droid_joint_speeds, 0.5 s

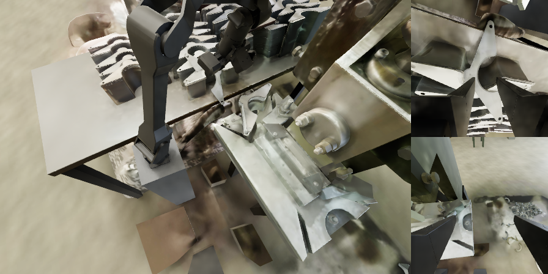R joints 0 69 72 -45 0 0, 345 -228 268, 75 1 -66, 1 -100 0, 86. L joints 25 109 90 -76 -16 92, 287 417 101, -18 22 -96, -92 -39 9, 32. Camera 67 3 527, 17 40 -90, 92 -38 1

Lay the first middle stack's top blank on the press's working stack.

[0.00, 0.00, 0.00, 0.00, 0.00, 0.00, 0.00, -0.19, -0.32, -0.58, 0.59, -0.17, 0.83, 0.64]
